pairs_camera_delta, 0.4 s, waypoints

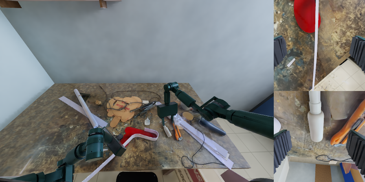R 250 257 742, 12 95 29, 96 -18 21, 69. L -112 343 582, 16 61 77, 73 46 -51, 80. Base. Camera 775, 0 -75 -66

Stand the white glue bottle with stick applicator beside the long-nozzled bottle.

R: position x=+0 y=+28 z=+7 rotation rx=-0.2 ry=-0.4 rz=+0.3 grip=-14 | L: position x=+0 y=+0 z=+0 rotation rx=+0.0 ry=+0.0 rz=-0.1
